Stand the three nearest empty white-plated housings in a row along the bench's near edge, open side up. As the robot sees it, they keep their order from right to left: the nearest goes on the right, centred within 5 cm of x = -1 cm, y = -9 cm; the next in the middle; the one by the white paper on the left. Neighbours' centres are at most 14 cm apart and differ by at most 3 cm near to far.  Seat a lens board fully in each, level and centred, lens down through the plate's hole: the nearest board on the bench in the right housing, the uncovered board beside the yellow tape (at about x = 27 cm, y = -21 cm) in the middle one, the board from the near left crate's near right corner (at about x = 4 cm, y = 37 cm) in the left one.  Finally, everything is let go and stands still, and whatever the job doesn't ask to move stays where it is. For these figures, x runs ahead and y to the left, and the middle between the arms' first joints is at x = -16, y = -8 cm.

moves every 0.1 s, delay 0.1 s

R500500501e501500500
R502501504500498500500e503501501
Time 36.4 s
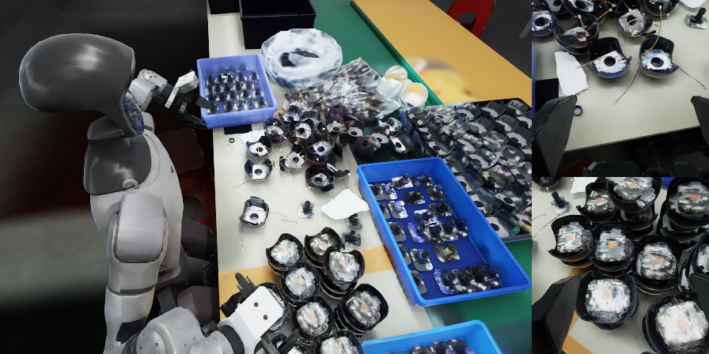C550 R507628286558559556565508424081e450625267 L462630415580559494494497400082e404628394

R503502510500495500500e506502501
R505504515500492499500e508503502
R506505519499489499500e511503502
R507505525499487498500e515504503
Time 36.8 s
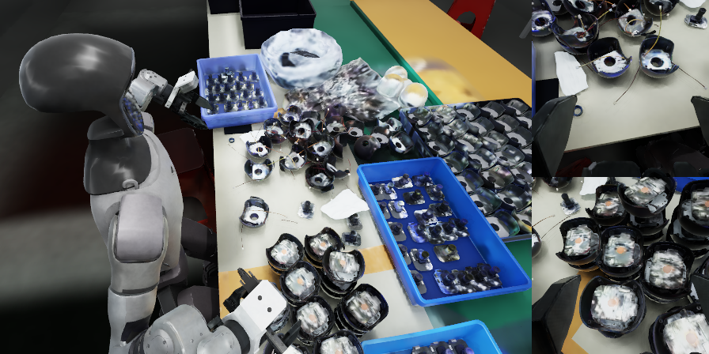C550 R508629290554558561570509429081e452626267 L462630415580559494494497400082e404628394

R507505530499484498500e518504504
R507506534498482498500e520504505
R506506538497480497500e523503506
R504506542496478496500e524503507
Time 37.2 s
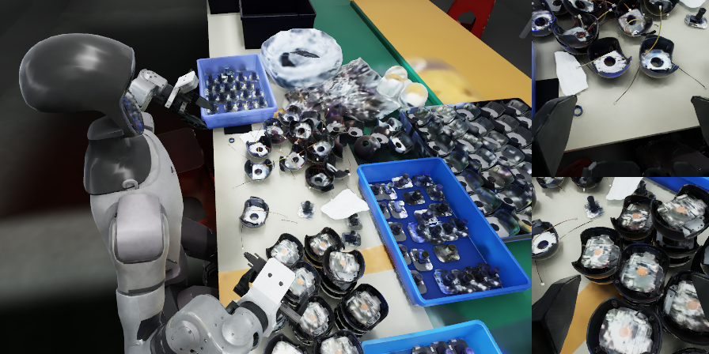C550 R511630301543557571583507444081e458628269 L462630415580559494494497400082e404628394

R502506545495476495500e525502508
R499506546494474495500e527501509
R495506547493473494500e527499510
R491507547493472493500e527498512
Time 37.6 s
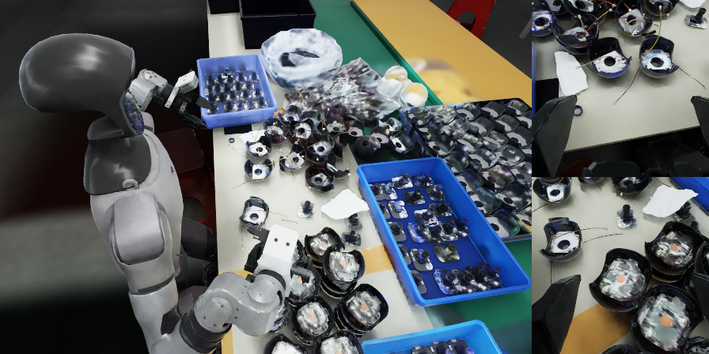C550 R512631317524558578595500470081e467629273 L462630415580559494494497400082e404628394

R488508547492471492500e527497512
R485508545491471490500e527495513
R482509542490470489500e527493514
R480511538489470488500e526492514
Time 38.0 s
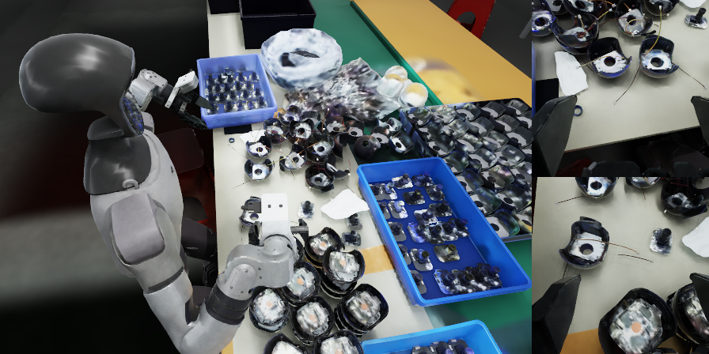C550 R508633334502563578599489505081e477628277 L462630415580559494494497400082e404628394

R479512534488471488500e525490515
R478514529488471487500e524489515
R478516523488472487500e522488514
R479517518487473487500e520487513
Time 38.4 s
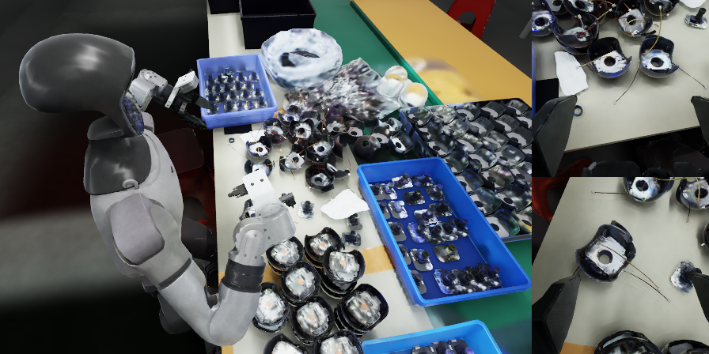C550 R500637346486573567589479542081e486624282 L462630415580559494494497400082e404628394

R481518513487474487500e520485514
R483518509487476487500e518485513
R486519504487477487500e516485512
R489518501488479488500e514485511
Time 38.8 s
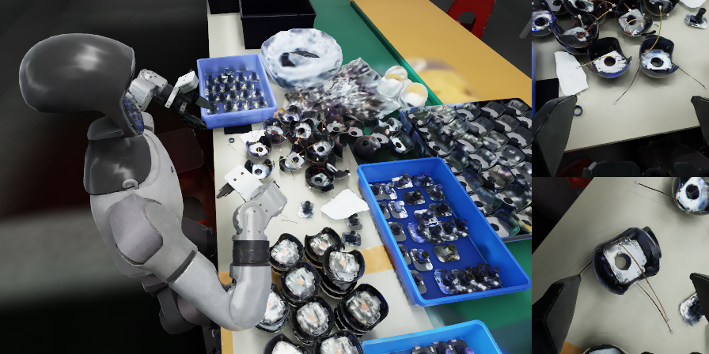C550 R493643350479585549568477570081e493620287 L462630415580559494494497400082e404628394

R492517498488480488500e512486510
R494516496489482489500e511486509
R496514495490484490500e509487508
R498512494492486491500e508488506
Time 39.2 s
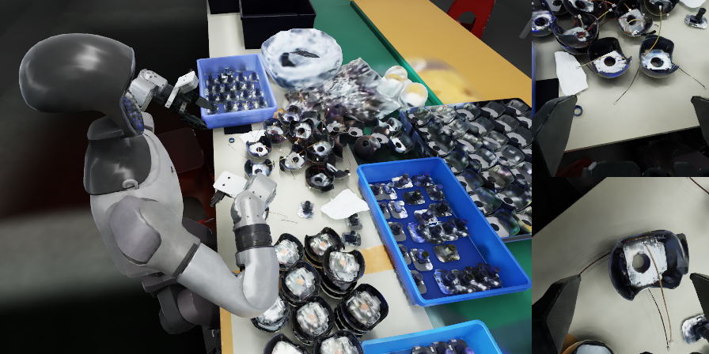C550 R489649349480593531547481586081e497615290 L462630415580559494494497400082e404628394

R501510494493489492500e506490505
R503507495494491493500e505491504
R503504497496493494500e504493504
R503501499498495495500e503495503
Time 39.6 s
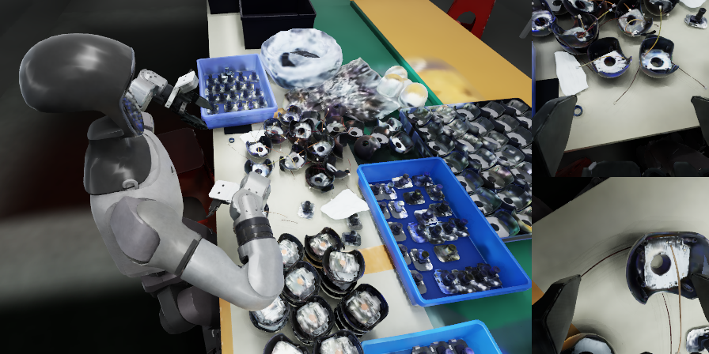C550 R488653347484597519534487593081e499612292 L462630415580559494494497400082e404628394

R503498501500498496500e502497501
R504496503501499497500
R504495503502499498500
R504495504502499498500
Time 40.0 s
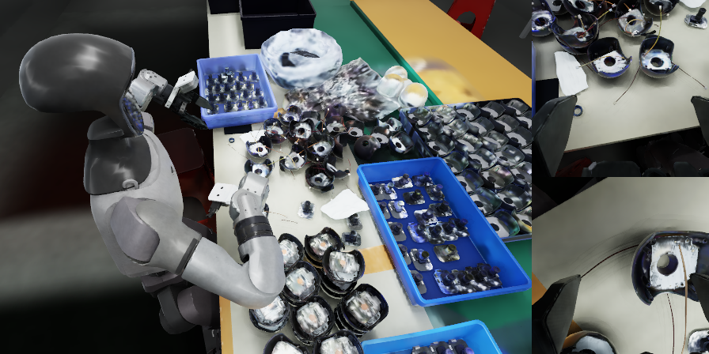C550 R488654346485597516532489594081e499611293 L462630415580559494494497400082e404628394

R504495504502499498500
R503496503
R502498502
R501499502
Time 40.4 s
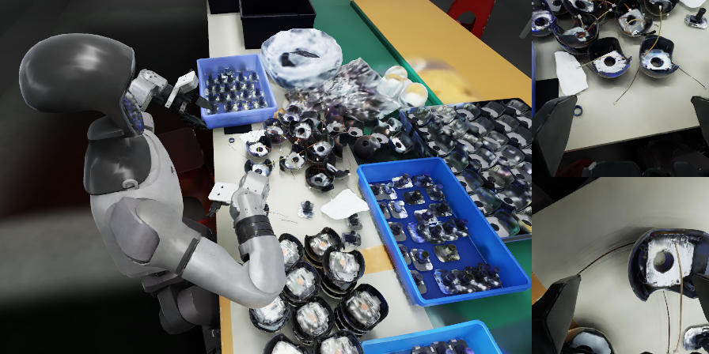C550 R489654346486598517531488594081e500611293 L462630415580559494494497400082e404628394

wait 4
L501500500e501500501
L504501499500502500500e503500502
L509502497500505501500e505500505
L514504496501508501500e508500508
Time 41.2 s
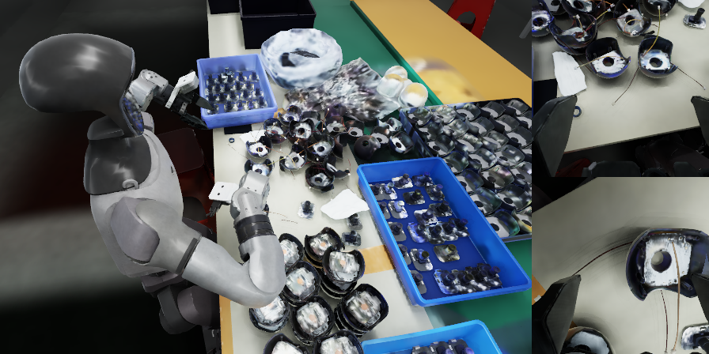C550 R489653347486597518531487594081e500611293 L463631414580559492493496400082e405628395

L518505494502511502500e511500510
L521507493503512502500e514500511
L524508491504514503500e516499513
L526509489504516504500e518498514
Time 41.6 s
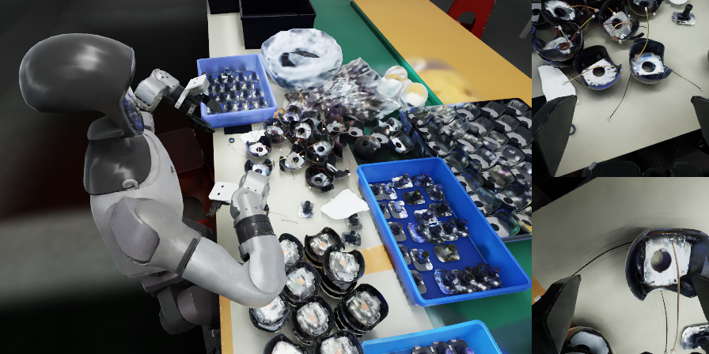C550 R489653347486597518531487594081e500611293 L470632412578560483480498402082e409628398

L527510488506518506500e520496516
L526513487507518507500e521494516
L524515486509519508500e521493515
L523516486510519508500e521492514
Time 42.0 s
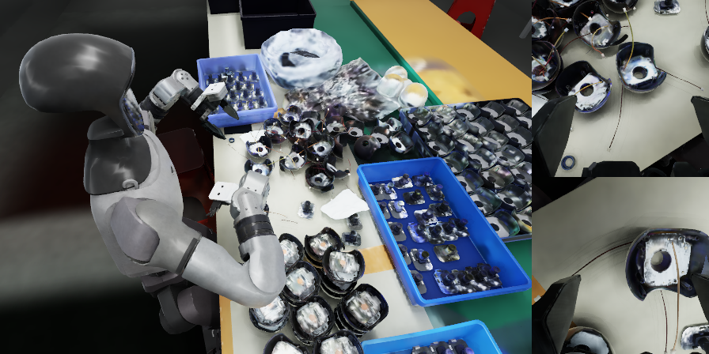C550 R489653347486597518531487594081e500611293 L479635408569566472460502408082e416626404

L521517488512519509500e522490514
L518519491514518510500e522488513
L515519494516518511500e521487512
L512519498517517511500e520486511
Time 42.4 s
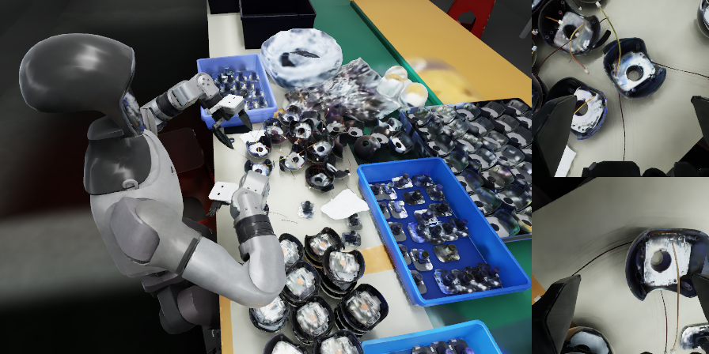C550 R489653347486597518531487594081e500611293 L486641404554578468440509420082e424623408

L509519501517515512500e518485510
L505519505517514512500e516484509
L503518510518512511500e514484508
L500516513518511510500e512485506
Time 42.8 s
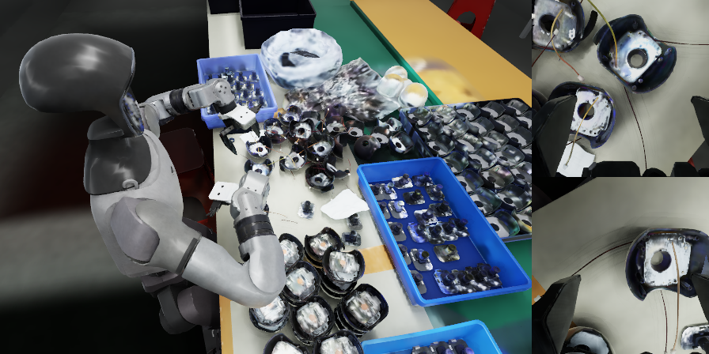C550 R489653347486597518531487594081e500611293 L489648404537590476425513435082e430618412

L499513516517510510500e510486505
L498510517516509509500e509486505
L497508518514507508500e508487504
L497506517513505507500e506489503
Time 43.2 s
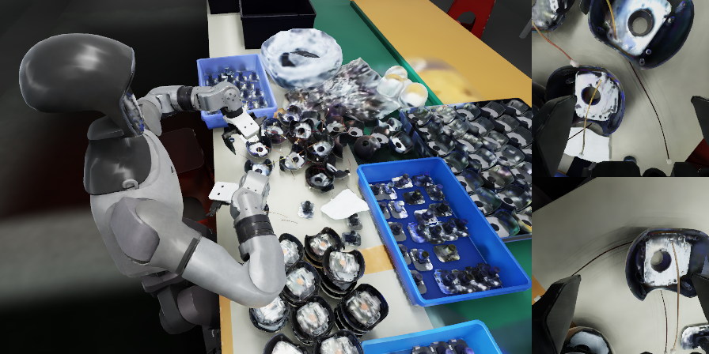C550 R489653347486597518531487594081e500611293 L488653409522597490416514448082e433613414

L499503516511504505500e505491502
L500500513509503503500e504493502
L501498510506502501500e502495501
L503496506503501499500e501496501
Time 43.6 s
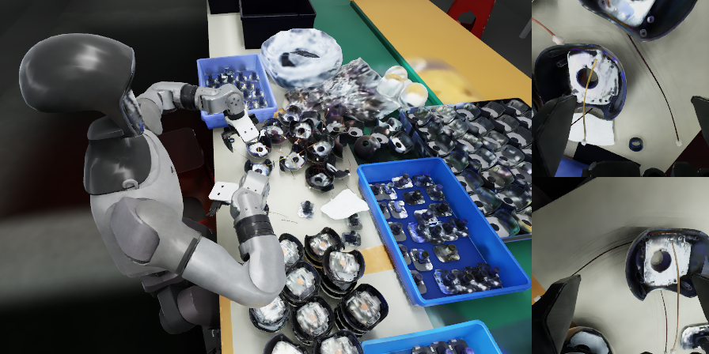C550 R489653347486597518531487594081e500611293 L486656413514599500412512453082e435610415

L504494505502500498500
L505493503502500497500
L505493502501500497500
L506493502501500497500
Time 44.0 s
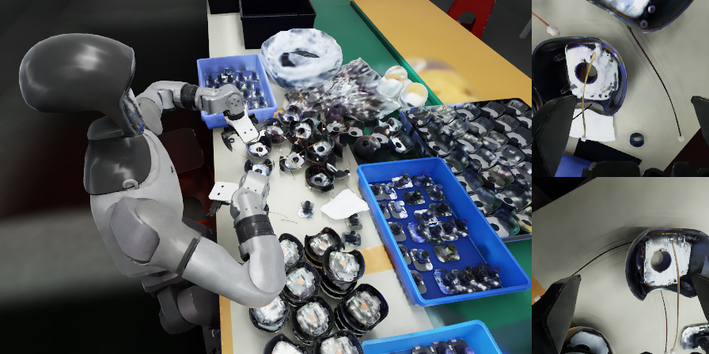C550 R489653347486597518531487594081e500611293 L485656414513599502412512454082e435610415

L505493502
L505495502
L503497501
L502498501
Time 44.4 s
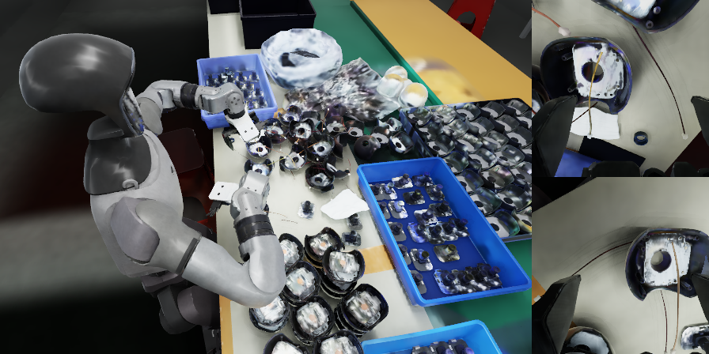C550 R489653347486597518531487594081e500611293 L486655414515599502412514454082e435610415

hold
hold
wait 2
R500501500500501500492 L500502500500500500492
R500503500500501500492 L501503500500500500492
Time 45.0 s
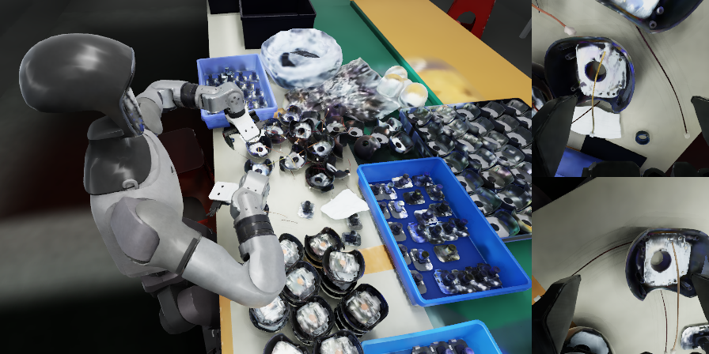C550 R489653347486597518531487594080e500611293 L487654415515599503412515454080e435610415

R500505500500501500484 L501506500500500500484
R500507500500501500484e502496500 L500509500500500501484
R500509500499502500484e502495501 L500510500500500501484
R499510498499502501484 L500511501500500501484e501498500
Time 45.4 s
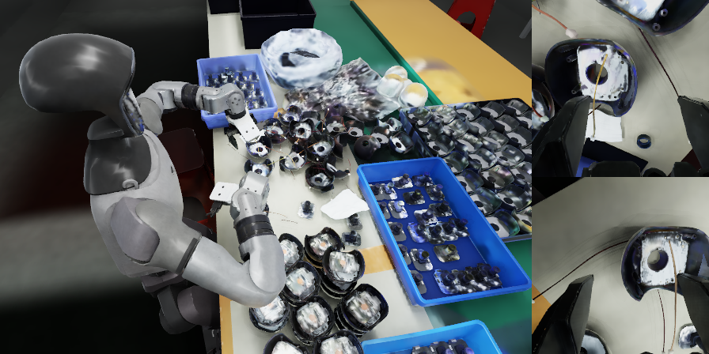C550 R490654348489597519531485594059e500611293 L487656415516599502413515454059e435610415

R497513497498502502484 L500513501500500501484e501499500
R498513498499501502484 L498515499499500501484
R498512498499501501484 L498514498499500501484
R499512498499500501488 L498513498500500501489
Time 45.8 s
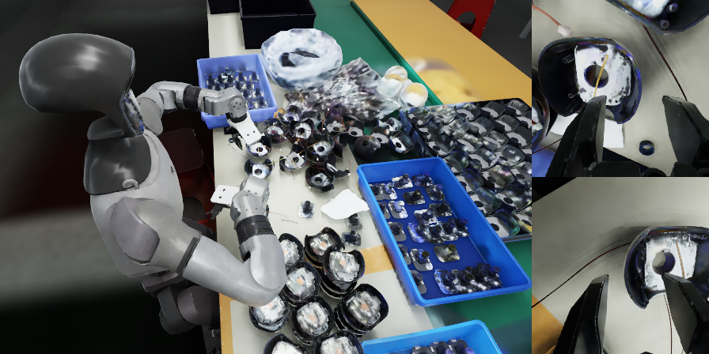C550 R490658347488597519533486593036e500611293 L488659415516599503413516453036e436610415

R499511499500500500495 L499512498500501501495
R499511499 L498512499
R498508499 L498508500
R499505499499500501492 L498505500500500501492
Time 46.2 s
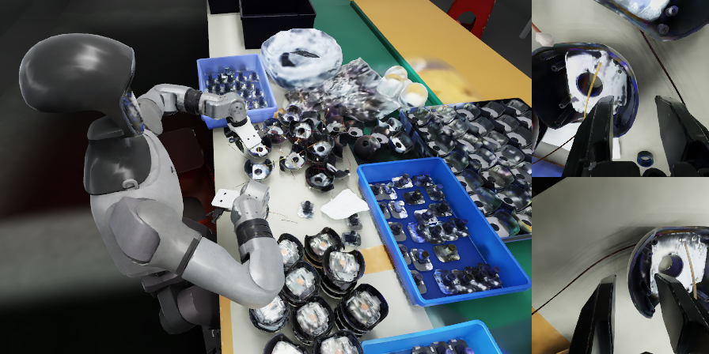C550 R490661347488597519534486593028e499612293 L488662415516599502413515453028e436612414

R499502499499500501492 L498503500500500501492
R498502499499500501484 L498503499500500501484
R497501498499500501486 L498503499500500501486
R498501498499500501489 L498503499500501501489
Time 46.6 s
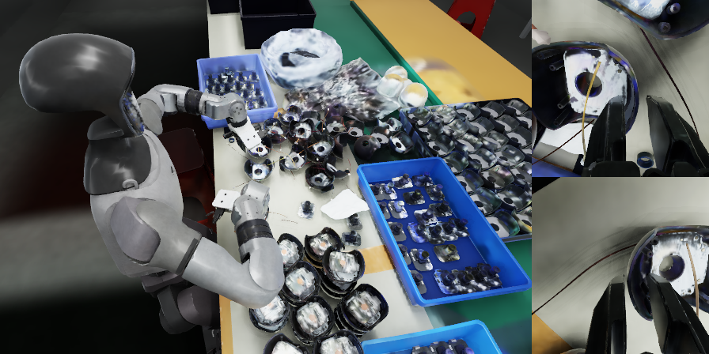C550 R490662348488597519534486593012e499613293 L487663415516599502413515453011e436612414

R498501498499500500493 L499502499500501500493
R498501499
hold
hold
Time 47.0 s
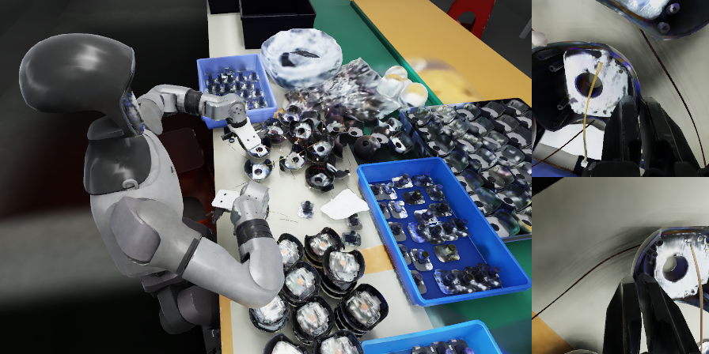C550 R490662347488598519534486593003e499613293 L487663415516599502413515454003e436612414

hold
R498496498 L497496498
R496491496 L495491496
R496487495 L495485495
R498486497 L498481495
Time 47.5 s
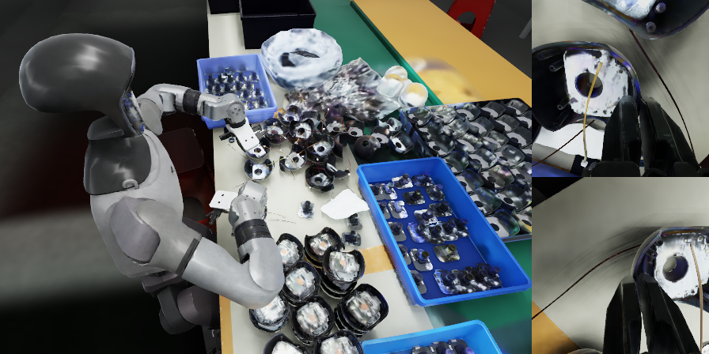C550 R488661346488598517533488594003e499612293 L486662414515599502412514455003e435611414

R500489499 L500485497
R500493500 L501489498
R502495500 L502492500
R502496501 L503493501
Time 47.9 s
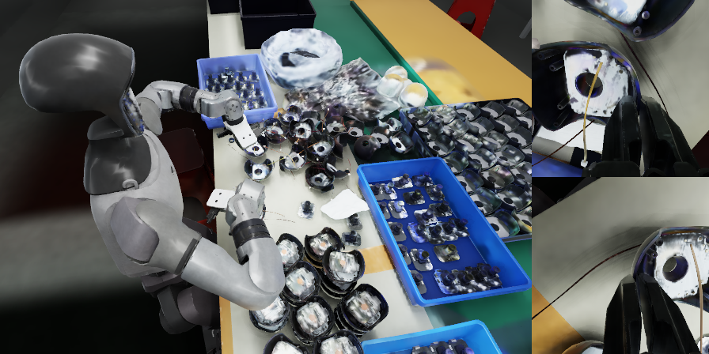C550 R488658345488598517533488594003e499611292 L485659413514599502412514455003e434610415

R502497501 L503495502
R502497502 L503496502
R502497502 L503495502
R501498501 L503495502
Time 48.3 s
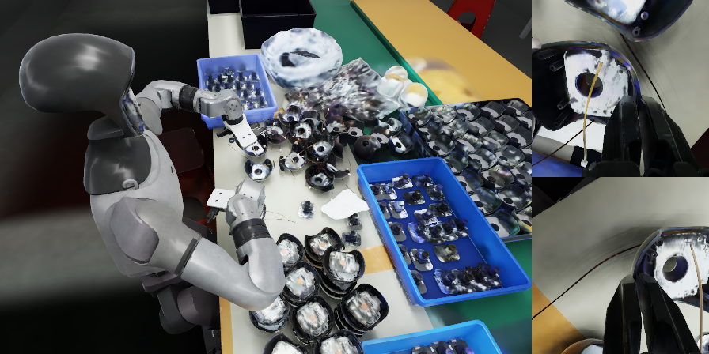C550 R488658345488598517533487593003e499611292 L485658412514599502412514455003e434609415

L503496501
L502498501
hold
hold
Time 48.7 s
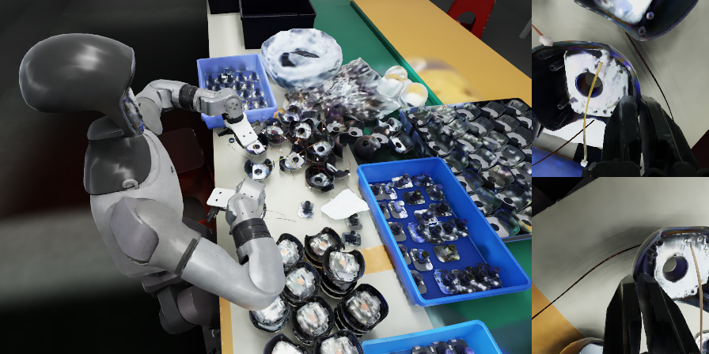C550 R488658345488598518533487593003e499611292 L485657413516599502412515454003e434609415

hold
R500500498500495500497 L495500502500504500498
R500499497500491500497 L491500503500509500498
R498499494500486501497 L487500503500514500498
R497499492500485501497 L488499501499517499498
R497500491500486501497 L489499501499516499498
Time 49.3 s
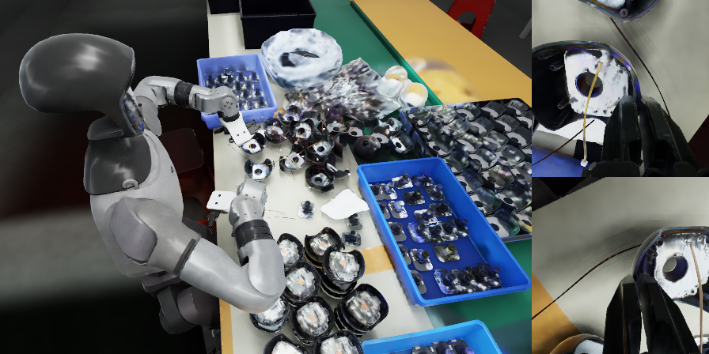C550 R488657344486598517523487596003e499609290 L481658415515599502408514463003e430606415

R496500490500485500497 L489499501499517499498
R495500488500484500497 L488499501499517499498
R495501488500485500497 L489499500499515499498
R495502486500484501497 L490499498499516499498
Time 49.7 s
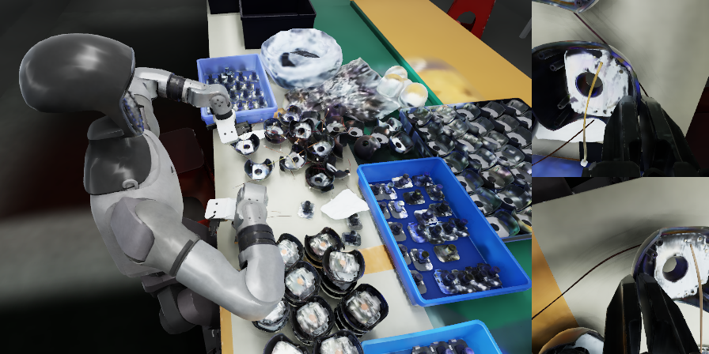C550 R487657340484598515506486599003e499607287 L476658416514599499403514482003e425600415

R495503485500483501497 L488499497499519499498
R496503487499487500497 L490500497499515500498
R496507490499489500497 L490500496498516499498
R498511492499491500497 L488501495498517499498
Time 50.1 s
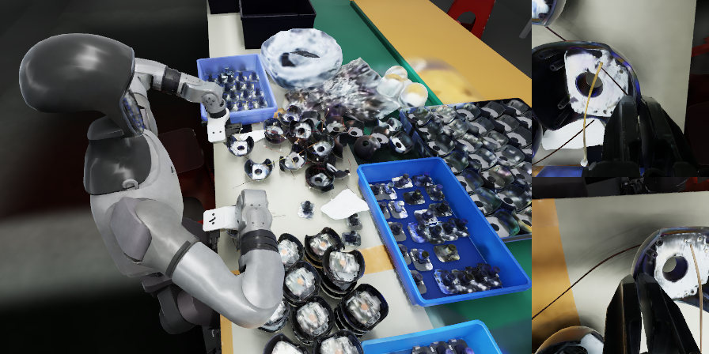C550 R485657336481597512490485598003e498605284 L472657415514599496401514501003e423594414

R499510493499494500497 L488501497499513501498
R500511495499497500497 L492500494499515500498
R500513496 L491501493499517500498
R500511497 L488502492499521501498
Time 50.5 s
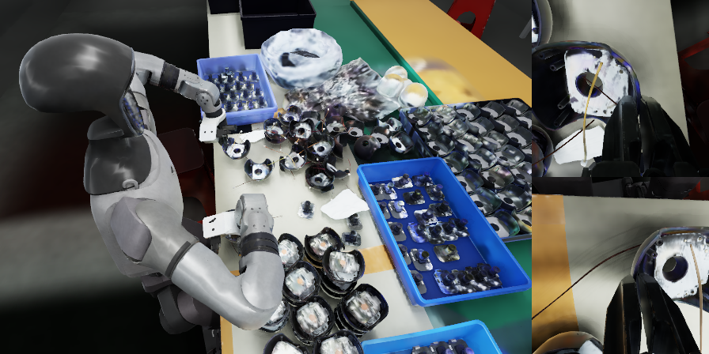C550 R485659335480597511483485597003e498606284 L470657413514599492403515519003e423590413

R499508498 L488503491499522501498
R499505498 L489504489499522501498
R499504498 L489503488500522502498
R499503498 L492502486500522502498
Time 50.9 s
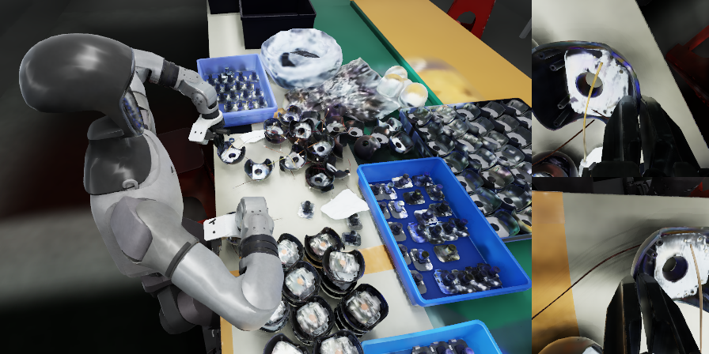C550 R485661335480597511483485597003e497607284 L467657410512599489412516544003e423589413

R499503498 L494502484499523502498
R500503498 L496503483499523501498
L495504484500522502498
L494509487500518502498
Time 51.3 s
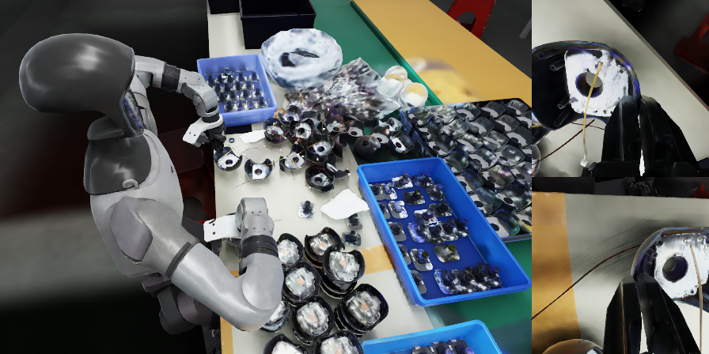C550 R485662334480597511483486597003e497607284 L467657405509599486427516566003e423594414

L494514489500514503498
L493518494500507503498
L494518498500503503498
L494514500
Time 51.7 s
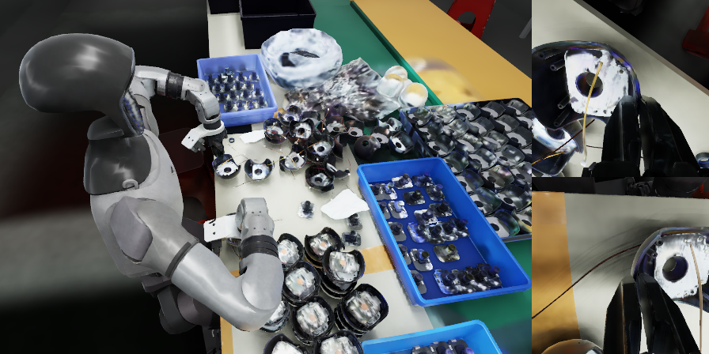C550 R485662334480597511483486597003e497607284 L467660401507599485438516576003e424600415

L495511500
L495508500
R499500500499500500525 L496506499499500502526
R499500500499500500525 L496504498499500501526
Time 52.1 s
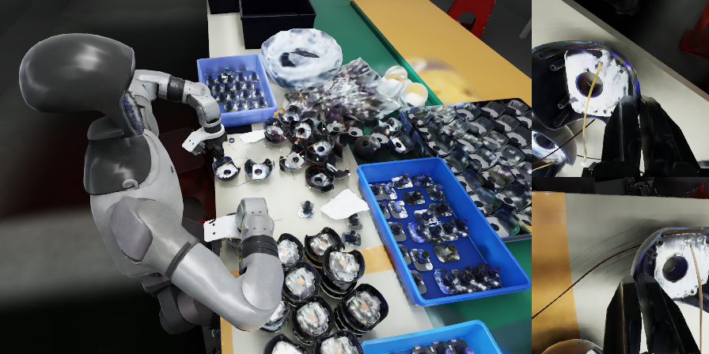C550 R485662334480597510483486598006e497607284 L467663402506599486438515577006e424602415

R500499501500500500518 L496503498499500502518
L496503499
L497502499
L496503498
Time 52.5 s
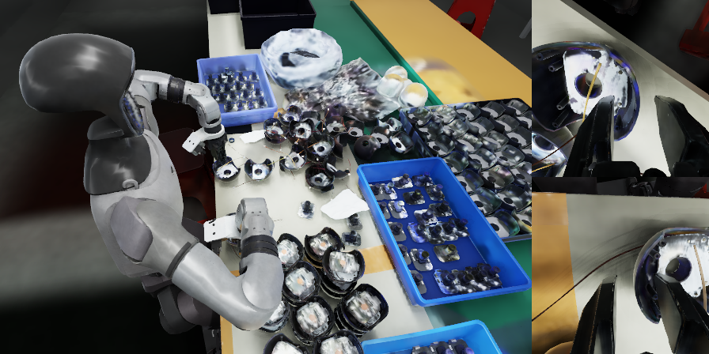C550 R485662334480598509483487598027e497607284 L466663402506599486438515577027e424603415

L497502498
R501493501501500500505 L498495498
R501487500501500500505 L499488499
R500483500 L500483500
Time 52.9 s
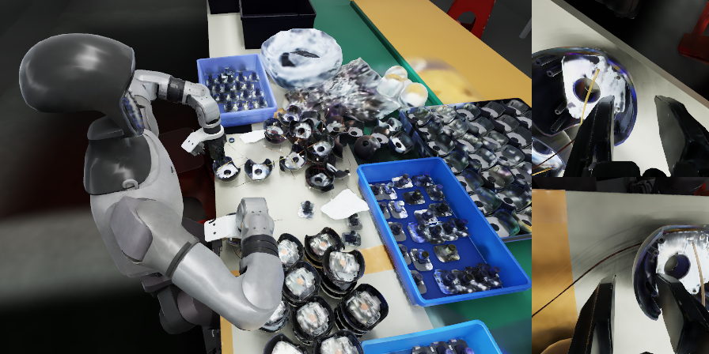C550 R486661334481598510483487598030e497607284 L465663402504599485437514576027e424602415

R498484500 L501485500
R498484500500500501535 L501485500500500499539
R499484499500501501535 L501483500500500499539
R499484499500501501522 L501483500500500499525
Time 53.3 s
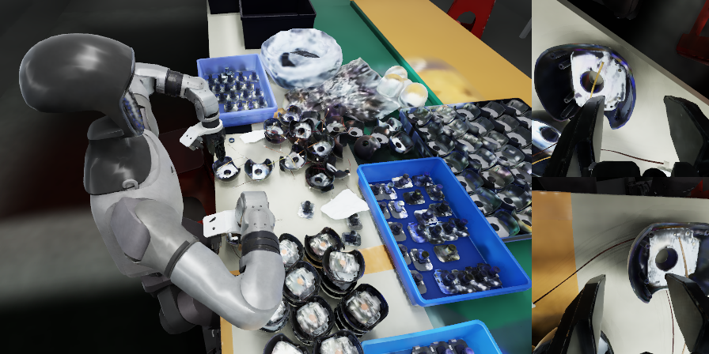C550 R486656334481598510482486597053e498604283 L465658402504599485437514576051e424597415

R499490499500501501519 L502489499499500499520
R499495500500500501515 L501495499499500499516
R499498500499500501509e502494501 L501498499500500499509
Re502494501
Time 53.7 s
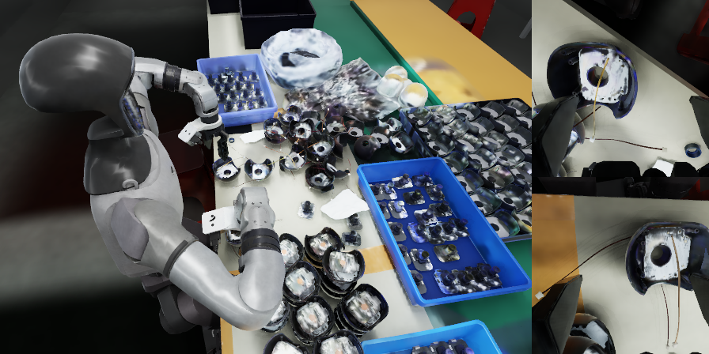C550 R486653334481598511482486597079e498602283 L465655402505599484437515576080e424594414

R499500499 L502499501
R498502498 L501499502
hold
hold
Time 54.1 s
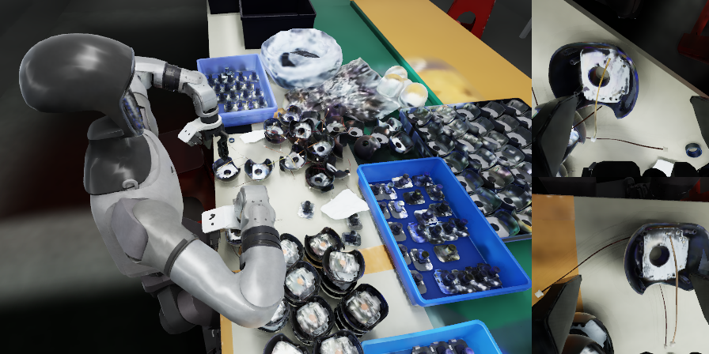C550 R485653334480597510482486597080e498601283 L465654402505599484437515576080e424594414

hold
hold
hold
hold
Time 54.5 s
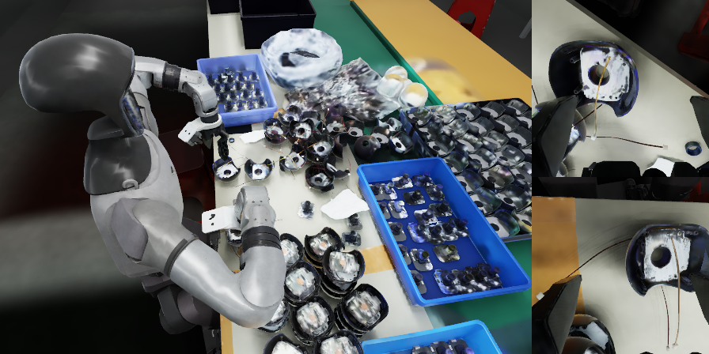C550 R485653334480597510483487598080e498601283 L465654402505599485437515576080e424594414

hold
L501501499e501503501
L503501498500502499500e502504501
L506502497500505498500e504506502
L508504496501507497500e507507502
L510507493501510497500e509509503
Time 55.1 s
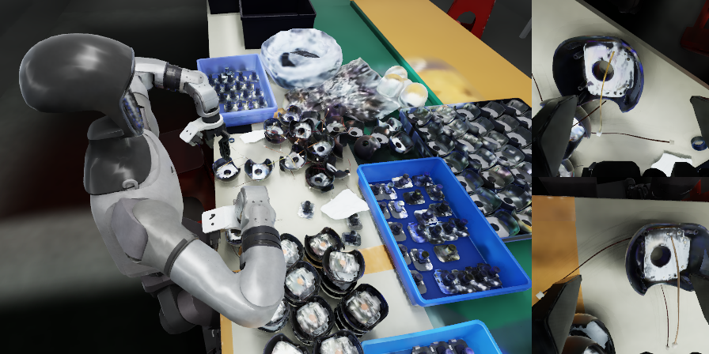C550 R485653334480597510483487598080e498601283 L468654402508599486440516579080e425595414

L512508492502512497500e512509503
L514507490503515497500e516509503
L514508490505517497500e518507503
L515507490506518497500e520505502
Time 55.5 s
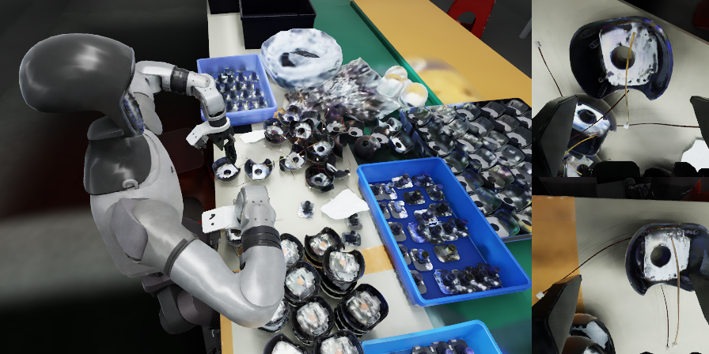C550 R485653334480597510483487598080e498601283 L474655399513598488454517587080e429597415

L515505490508519497500e521502501
L514504491509519497500e521500500
L513502493509519497500e521498500
L512501495510517498500e519496499
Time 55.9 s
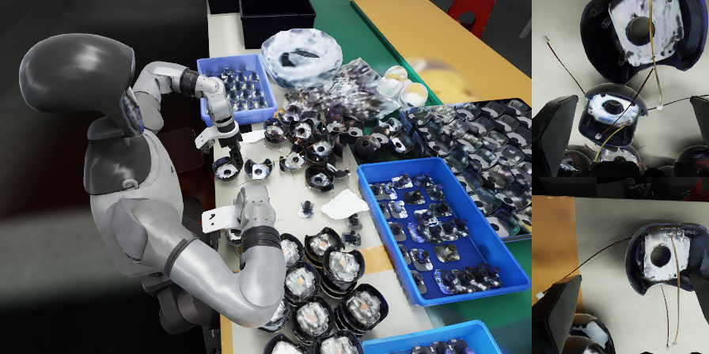C550 R485653334480597510483487598080e498601283 L481655396518598494476510596080e436598416

L511500497509514498500e517495498
L508500498507511499500e514496498
L504501499505507500500e509497499
L502501499503505500500e506499499
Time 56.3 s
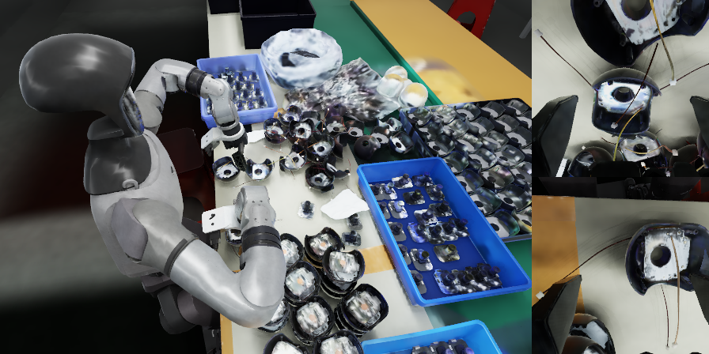C550 R485653334480597510483487598080e498601283 L485654396520598500491501600080e441596415

hold
L501500498
L501500497
L502500498
